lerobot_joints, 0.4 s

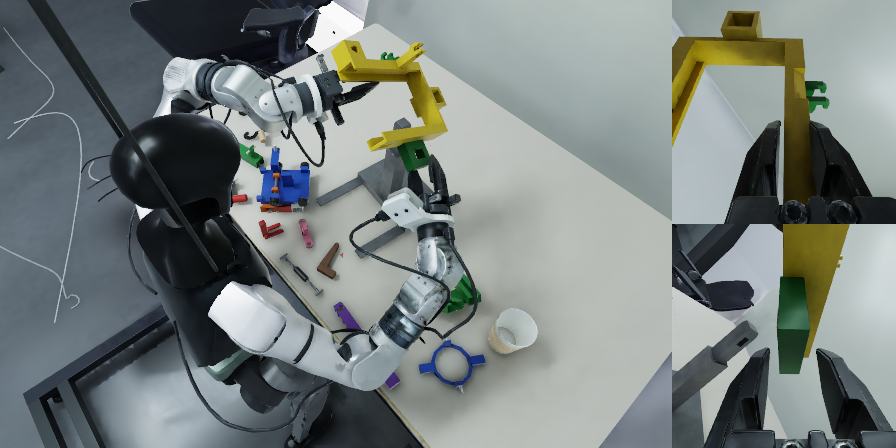R joints -41 -46 -6 1 20 -15 45, 358 -119 294, 58 79 20, 41 -50 77, 31. L joints -123 61 -67 -15 72 -41 -54, 365 30 376, 97 -25 -2, 23 87 44, 19. Camera -35 -357 824, 34 40 -85, 76 -65 0
{"right_j1.pos": -40.8, "right_j2.pos": -46.3, "right_j3.pos": -6.3, "right_j4.pos": 1.5, "right_j5.pos": 19.9, "right_j6.pos": -15.2, "right_j7.pos": 44.8, "right_grip.pos": 38, "left_j1.pos": -123.0, "left_j2.pos": 60.8, "left_j3.pos": -67.1, "left_j4.pos": -15.3, "left_j5.pos": 71.6, "left_j6.pos": -40.7, "left_j7.pos": -53.9, "left_grip.pos": 23}

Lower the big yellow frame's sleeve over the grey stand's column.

{"right_j1.pos": -43.5, "right_j2.pos": -45.3, "right_j3.pos": -4.0, "right_j4.pos": 2.5, "right_j5.pos": 17.9, "right_j6.pos": -13.7, "right_j7.pos": 43.2, "right_grip.pos": 36, "left_j1.pos": -123.0, "left_j2.pos": 60.8, "left_j3.pos": -67.1, "left_j4.pos": -15.3, "left_j5.pos": 71.6, "left_j6.pos": -40.7, "left_j7.pos": -53.9, "left_grip.pos": 0}
